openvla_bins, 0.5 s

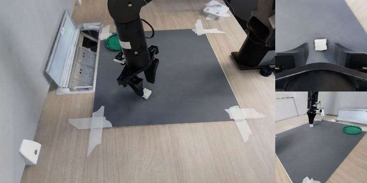R 19 -17 497, 22 69 69, -59 66 -48, 47. Camera 430, -2 -60 -80

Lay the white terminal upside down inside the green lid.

128 132 136 120 136 122 118
